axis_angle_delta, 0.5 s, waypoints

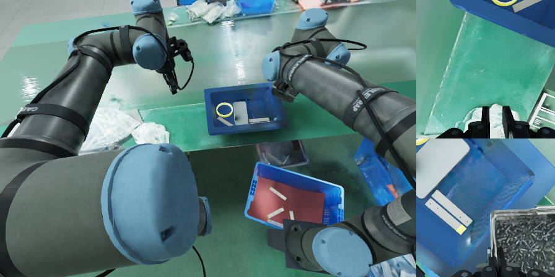R 591 -181 179, 3 -2 -100, 80 -59 4, 3. L 500 282 262, 0 0 -100, -82 -57 0, 17. Camera 23 44 797, 44 11 -89, 12 -99 -7

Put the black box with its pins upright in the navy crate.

right position: 1.5 9.5 -0.6; rotation: 0.00 0.00 -1.00 38.7; gripper: 0.0
left position: 0.0 0.0 0.0; rotation: -0.30 0.95 -0.09 0.1
